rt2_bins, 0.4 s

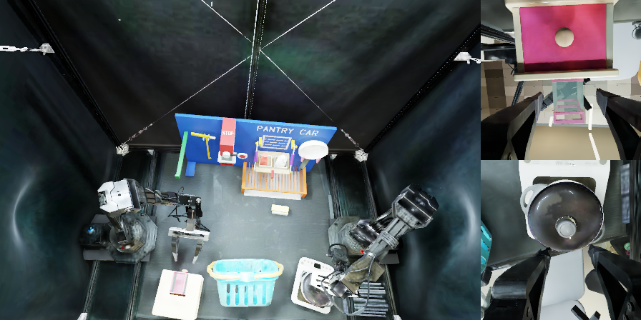R -193 -279 176, 0 -1 -100, -25 -97 1, 40. L -100 224 127, -91 10 -39, -11 -99 0, 58. Camera -231 66 1244, 45 -4 -89, 1 -100 5

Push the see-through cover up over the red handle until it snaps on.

0 128 128 128 128 128 128 87 126 128 139 133 170 129 10
